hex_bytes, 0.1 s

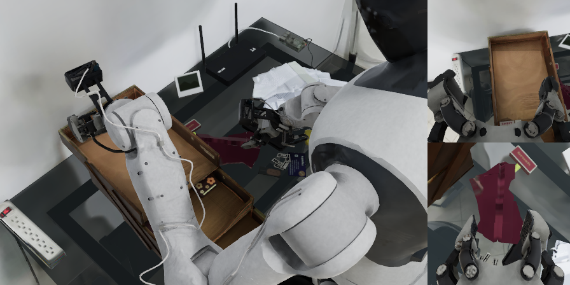R 89 1039 872, -73 67 15, 6 -16 99, 76. L -257 780 710, -50 60 62, 78 1 62, 120. Camera 1137, 0 78 63, 100 0 0

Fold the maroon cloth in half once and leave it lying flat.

7F281A87D7A97C37FB5E9800800800800800800000
